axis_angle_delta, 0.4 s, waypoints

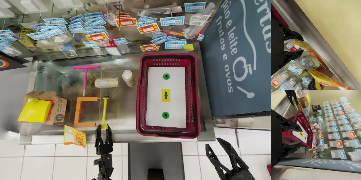R 216 -240 263, 89 45 -13, 44 -89 -6, 47. L 280 307 33, 93 21 -31, 5 75 66, 43. Camera 296 -6 882, 24 12 -96, -1 -99 -13

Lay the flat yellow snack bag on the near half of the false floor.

right position: 0.0 0.0 0.0; gripper: 4.7
left position: -6.5 -1.1 3.7; rotation: 0.68 0.56 -0.48 7.8; gripper: 5.9
